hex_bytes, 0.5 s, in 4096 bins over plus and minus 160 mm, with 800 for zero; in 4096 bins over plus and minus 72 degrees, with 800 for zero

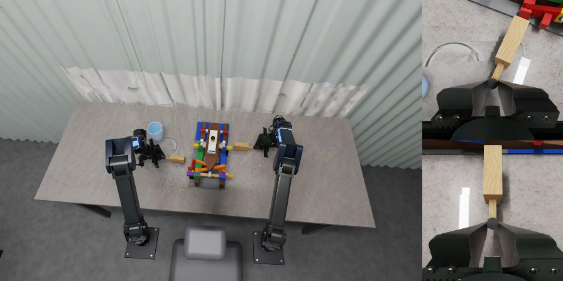R 248 1128 566, -50 87 5, 9 0 100, 16. L -259 1127 508, 45 88 13, 30 -1 -95, 16. Camera 1173, 0 88 47, 100 0 0

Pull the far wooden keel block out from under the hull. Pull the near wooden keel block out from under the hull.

801801801800800800FFF7FE7FE80C7FB800802FFF
